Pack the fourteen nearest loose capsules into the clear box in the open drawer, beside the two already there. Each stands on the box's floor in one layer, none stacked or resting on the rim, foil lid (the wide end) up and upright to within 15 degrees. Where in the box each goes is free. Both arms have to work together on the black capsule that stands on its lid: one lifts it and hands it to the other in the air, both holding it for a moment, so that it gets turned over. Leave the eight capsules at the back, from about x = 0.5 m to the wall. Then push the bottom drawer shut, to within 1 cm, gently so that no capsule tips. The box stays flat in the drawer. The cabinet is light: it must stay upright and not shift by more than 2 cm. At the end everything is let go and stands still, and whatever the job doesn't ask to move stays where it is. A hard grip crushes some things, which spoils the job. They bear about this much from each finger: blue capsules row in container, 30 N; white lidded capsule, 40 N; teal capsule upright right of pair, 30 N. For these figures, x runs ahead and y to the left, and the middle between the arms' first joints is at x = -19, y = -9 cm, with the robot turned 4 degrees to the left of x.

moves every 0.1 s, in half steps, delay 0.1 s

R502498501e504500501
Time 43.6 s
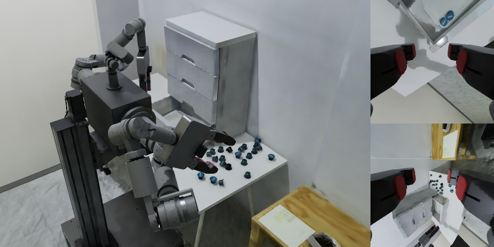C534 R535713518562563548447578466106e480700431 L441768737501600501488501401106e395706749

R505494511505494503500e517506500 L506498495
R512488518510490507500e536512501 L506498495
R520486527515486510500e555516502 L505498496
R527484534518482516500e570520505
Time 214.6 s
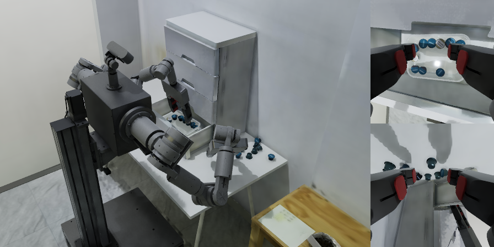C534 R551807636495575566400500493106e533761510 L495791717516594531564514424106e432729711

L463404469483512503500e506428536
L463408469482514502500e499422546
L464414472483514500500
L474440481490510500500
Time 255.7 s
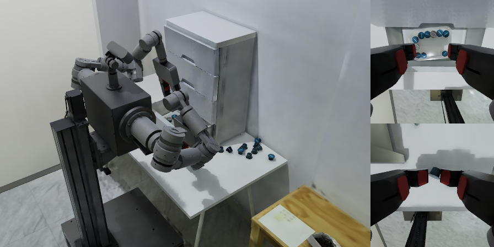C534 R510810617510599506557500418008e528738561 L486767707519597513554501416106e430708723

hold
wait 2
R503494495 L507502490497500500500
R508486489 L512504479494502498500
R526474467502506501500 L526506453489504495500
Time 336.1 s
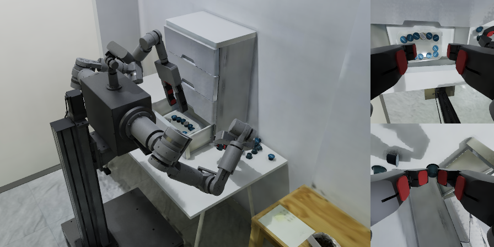C534 R551799643478563574414452515003e530763524 L494768695526596496550483415106e429714723

R475472460498550592500 L542510420469508485500
R476470461494546594500 L543510418469508485500
R475472460492540597500 L543510418468506487500
R473470461489536598500 L541504419468506487500
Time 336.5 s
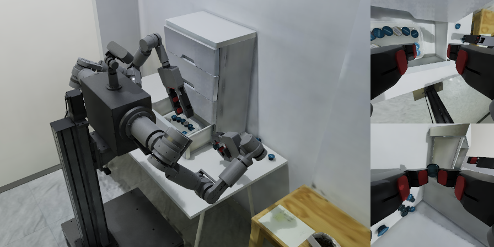C534 R546793635466546582473412539003e526767519 L503770678535590473543459420106e426724723

R475470463487532598500 L540500420469508485500
R476470461484526599500 L538492419469508485500
R476470461481522599500 L536486418469508485500
R476468461478516600500 L535482417469506485500
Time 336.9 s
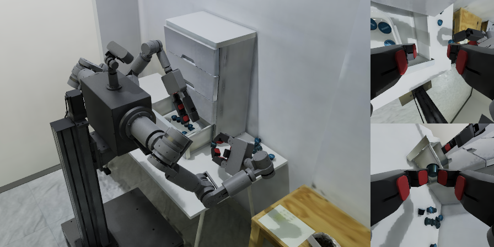C534 R541787627456528586546425548003e525768515 L511769662542577452533438429106e422736720

R476470461477512601500 L532482417469506488500
R472474470478508593500 L532488424475506490500
R471474482480504584500 L531494432480504491500
R469484505485500556500 L525502447485504494500
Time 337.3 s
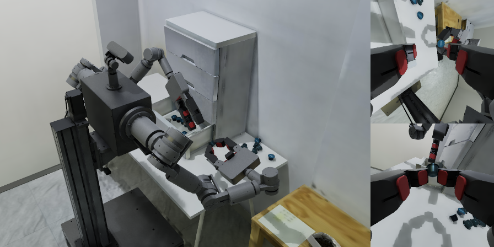C534 R535781621449509586583480551003e525769512 L518766645546563437525423441106e420745715

R469492527491500533500 L521508461491502496500
R475496529497500515500 L513508478e492506504
R481500523 L508508489e492498514
R491502513 L503504495
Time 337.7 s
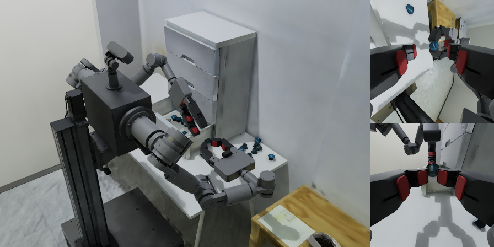C534 R530780625448504585585495552003e522770514 L521768639546559434522420444106e420748712

R498502503
R500500500
hold
R500500500500500500505 L503504495
L509508491
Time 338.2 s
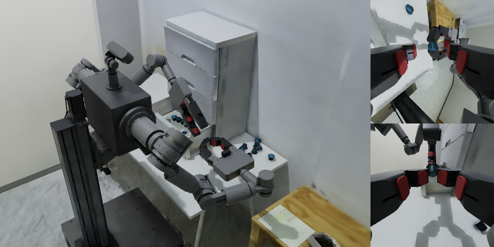C534 R529780626448504585585495552003e522770514 L521768638546559434522420444106e420748712

L518514481
L525520471
L527524465e507496497
L527526465e504494501
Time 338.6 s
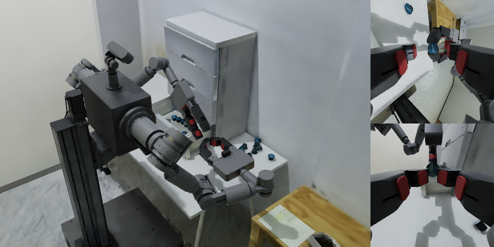C534 R529780626448504585585495552003e522770514 L526772633546559434522420444106e421748710

L523520467
L519520477
L512514484500500500495
L505508489500500500495e499492512
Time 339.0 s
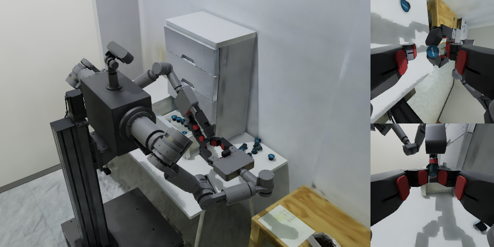C534 R529780626448504585585495552003e522770514 L530776629546559434523420444092e422748710

L503504495500500500489e498490520
L501502498500500500489
L502502501500500500489
L501500498500500500489
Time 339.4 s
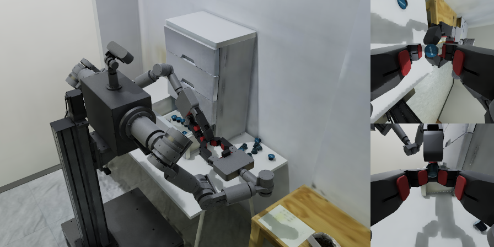C534 R529780626448504585585495552003e522770514 L530777627546559434522420444081e422747711

L502502497500500500495
L502504497500500500489e498492513
L503504495500500500489e498490516
L504502498500500500489
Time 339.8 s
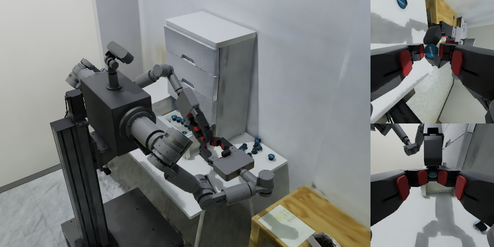C534 R529780626448504585585495552003e522770514 L531777627546559434522420444056e422746712

L502502497500500500489
R501500498 L501500498500500500489
R503500495500500500540 L500500500500500500489
R505500493500500500540 L500500500500500500489
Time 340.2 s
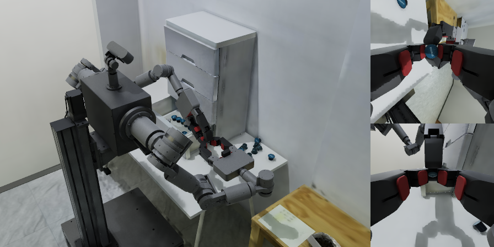C534 R529780626448504585585494552031e522770514 L531777626546559434523420445017e422745713

R506500492500500500540 L500500500500500500495e499492512
R504500491500500500540 L500500500500500500489e498492513
R504498491500500500540 L495494507500500500496
R506500492500500500524 L490488515
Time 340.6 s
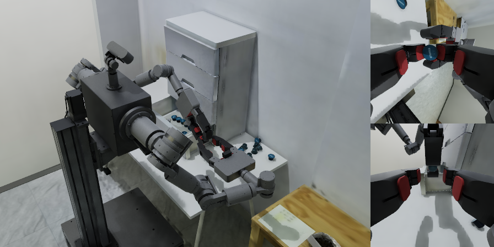C534 R530781624448505585585494552097e523770513 L531778627546559434523420444003e421744715

R526502481501502488509 L477474533
R544504470499504477500 L468460546500500500505
R559510483498508454500 L460464567507498505500
R567516503498512437500 L452470581513498509500
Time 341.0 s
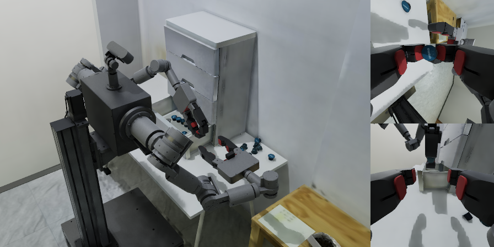C534 R537781620451511586585485550106e525769511 L526772634546560434523421444003e419742719

R572518519496510426500 L448486598523496516500
R571522524491508423500 L446502604529492521500
R572520527488502420500 L447512609534492524500
R572520527484498420500 L446516614536492525500
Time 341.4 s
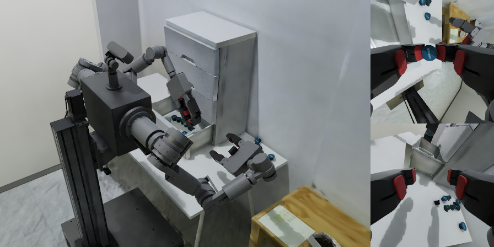C534 R554786625472540587564440548106e526768510 L513770657538578450536438431003e420727728

R574520528480494422500 L450524612534492524500
R574520528477490422500 L454534610533492523500e518454496
R576520527473486424500 L457544609533490523500e519474487
R574520528471482428500 L459552606531490522500
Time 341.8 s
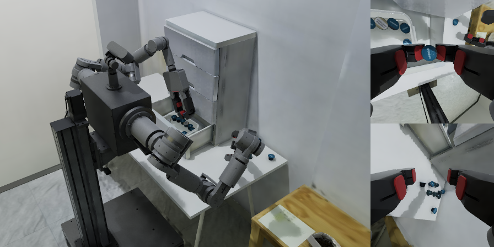C534 R568791630495564577520425564106e531763515 L503778681525593474550464421003e424715729

R574520528464478430500 L462554605531492522500
R574518528460478432500 L462554608531492522500
R576516527458474435500 L466558596528494520500e519510477
R575518529455472439500 L470562587527494517500e518530471
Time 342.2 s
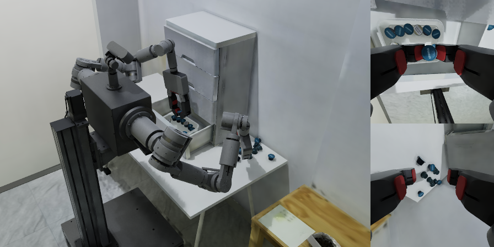C534 R583795636519579558474447581106e539752528 L495789703511599496558490419003e427713727

R574520528451472445500 L480564559518496513500
R571520528448472449500 L492562536510498507500
R559524524459478461500 L498546516e498540489
R547532521470484474500 L500530507e499538487
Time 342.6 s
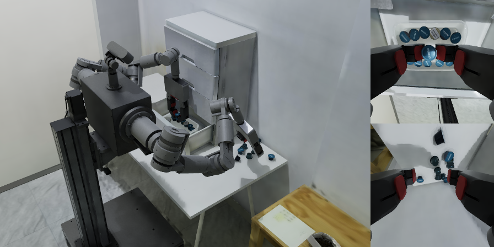C534 R597800642540585535446491583106e541741543 L492801711505600505560501420003e428719723

R525530513484492488500 L502514504
R510522507495496497500e482510519 L502504501
R502512504e484514508 L502500501
R502504501
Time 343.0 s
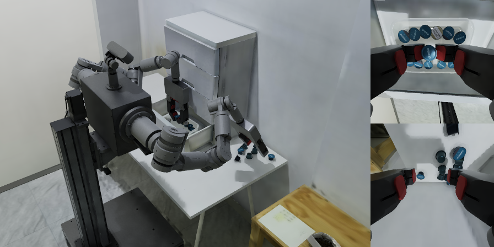C534 R601804644543584531443499582106e539738549 L492803711504600505560501420003e428722722

R500500500
hold
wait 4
R503506502 L500506500
R505510503 L501510498
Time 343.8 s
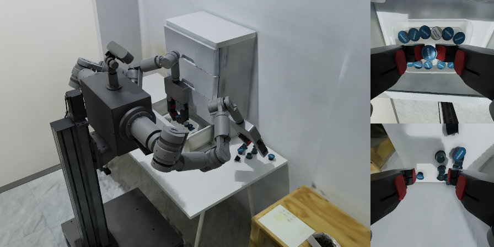C534 R601804643543585531443499582106e539739549 L492803711505600505560501420003e428722722

R507518505 L503518500
R509524509 L502528501
R508528506 L502534501e495532489
R505526503 L503536500e496534488
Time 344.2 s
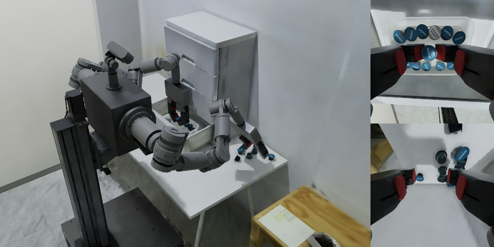C534 R603808644543585531443499582106e538740549 L493807711505600505560501420003e428725721

R500524503e487514505 L499532504
R500524500e485516504 L500526500
R498520499 L500518500500498500514
R498518499 L500512500500500500506
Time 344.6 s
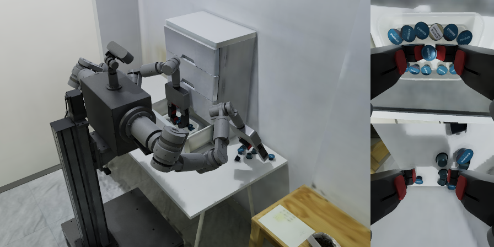C534 R603814644543585530443500582106e536743549 L493813711505600505560501420009e427729720

R496510499 L500506503500500500508
R493506495 L499500502500500500494
R490502493 L500498500500500500517
R487500494 L500500500500500500524
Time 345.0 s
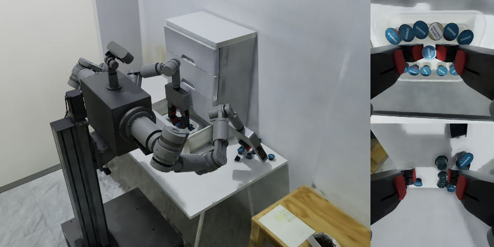C534 R602815645543585531442499581106e535744548 L493814711505600505560501420030e427730720

R486500492 L500500500500500500512
R484500491 L500498500500500500513
R481502492499500502500 L500494500500500500523
R480502493 L500492500500500500509
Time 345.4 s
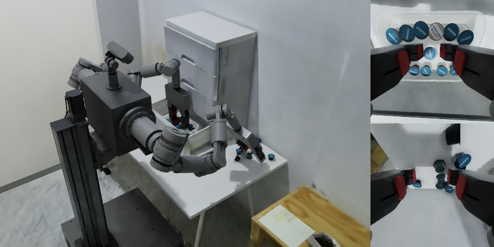C534 R598815643543585531442500582106e534746548 L493814711505600505560501420050e427729720

R479500495498500503500 L498482499500500500505
R477500494 L498470499500500500511
R476502493498500503500 L497450498500500500506
R473502493497500505500 L498436496
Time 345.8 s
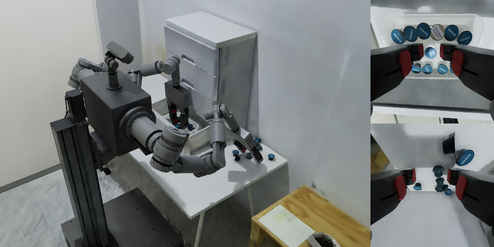C534 R594815642541586530442500582106e534746548 L492808712504600505560502420045e428726720

R471502492497500505500 L496416495500500500509
R469500492497500505500 L493404495
R468500490497500505500 L492396494503502495507
R468500490497500505500 L489392492507506490528
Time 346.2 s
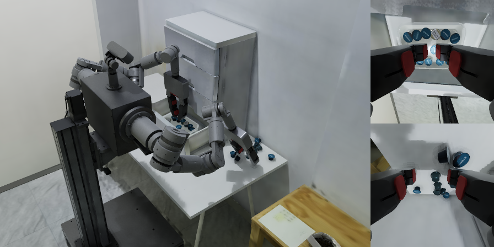C534 R588816639538588527442500582106e533746549 L491789711506600506560501420067e431717720

R468500490497500505500 L483402490509508487525
R468500490497500505500 L481412489511508488540
R471500489497500505500 L483434490510506490523
R471500489497500505500 L487452491507506490515
